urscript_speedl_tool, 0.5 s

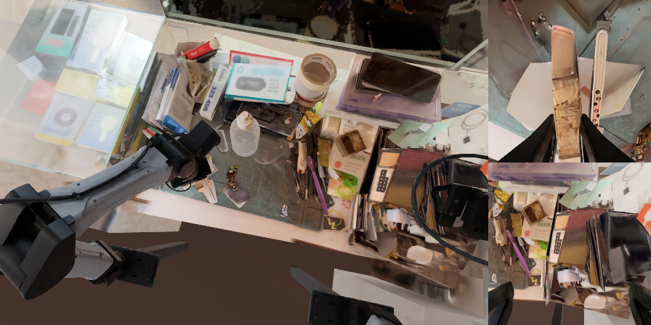R 373 443 51, 12 87 49, 98 -3 -19, 98. L -140 730 153, -2 100 8, 92 -1 39, 23. Camera 776, 0 97 25, 100 0 0

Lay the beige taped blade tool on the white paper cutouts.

speedl(in_tool([0.000, 0.000, 0.000, 0.00, 0.00, 0.00]), a=5) # right
rq_move(0) # right
speedl(in_tool([0.000, 0.001, 0.001, 0.00, 0.00, 0.00]), a=5) # left
rq_move(234) # left
